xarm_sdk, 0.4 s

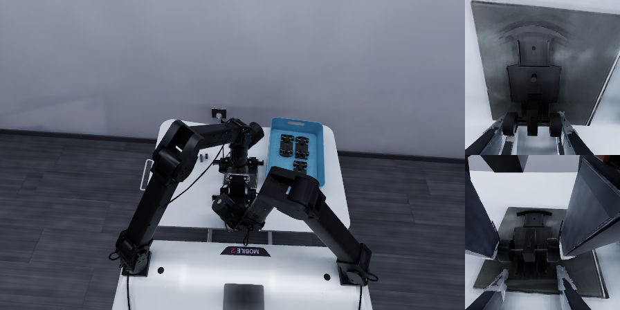R 300 24 13, 91 0 -42, 0 -100 1, 49. L 327 24 36, -5 0 -100, 0 -100 0, 50. Camera -169 36 938, 54 1 -84, 4 -100 1
right.set_servo_cartesian([300.1, 23.5, 12.7, 178.8, -65.3, 1.1])
right.set_gripper_position(475)
left.set_servo_cartesian([326.5, 24.1, 36.0, 179.7, 2.8, -0.3])
left.set_gripper_position(488)

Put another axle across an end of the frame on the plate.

right.set_servo_cartesian([300.5, 23.3, 15.9, 179.4, -65.8, 0.1])
right.set_gripper_position(407)
left.set_servo_cartesian([326.1, 23.3, 32.4, 180.0, 2.9, 0.0])
left.set_gripper_position(382)
